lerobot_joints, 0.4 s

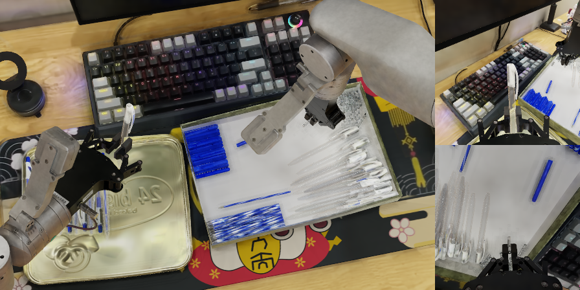R joints 96 29 -124 -71 18 1 62, 497 -186 44, 1 0 -100, 81 59 1, 4. L joints -62 67 99 -112 -71 -8 6, 457 110 132, 68 -65 -34, -67 -74 6, 8. Camera 108 18 1075, 33 -4 -94, -13 -99 0
{"right_j1.pos": 96.4, "right_j2.pos": 28.6, "right_j3.pos": -124.5, "right_j4.pos": -70.8, "right_j5.pos": 17.8, "right_j6.pos": 1.1, "right_j7.pos": 62.0, "right_grip.pos": 6, "left_j1.pos": -62.1, "left_j2.pos": 67.2, "left_j3.pos": 98.9, "left_j4.pos": -112.4, "left_j5.pos": -71.0, "left_j6.pos": -8.1, "left_j7.pos": 6.1, "left_grip.pos": 12}

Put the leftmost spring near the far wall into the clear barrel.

{"right_j1.pos": 102.9, "right_j2.pos": 30.1, "right_j3.pos": -124.7, "right_j4.pos": -87.3, "right_j5.pos": 10.0, "right_j6.pos": 11.9, "right_j7.pos": 54.6, "right_grip.pos": 2, "left_j1.pos": -62.1, "left_j2.pos": 67.2, "left_j3.pos": 98.9, "left_j4.pos": -112.4, "left_j5.pos": -71.0, "left_j6.pos": -8.1, "left_j7.pos": 6.1, "left_grip.pos": 0}
